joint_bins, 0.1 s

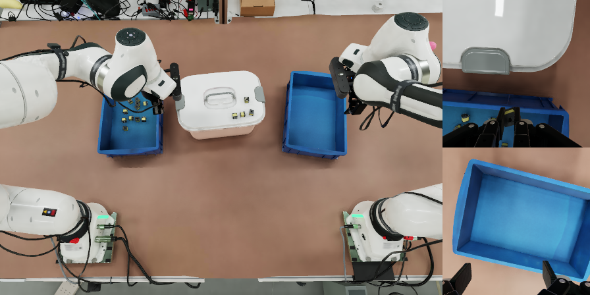R joints 12 -25 7 -150 4 126 -79, 373 -393 240, 1 0 -100, 99 11 1, 90. L joints -8 -6 -30 -139 -2 133 46, 379 246 187, -2 2 -100, -99 -15 1, 16. Camera -87 23 1040, 35 0 -94, 0 -100 -1

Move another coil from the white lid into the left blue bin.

128 128 128 128 128 128 128 255 131 130 134 119 130 138 139 0
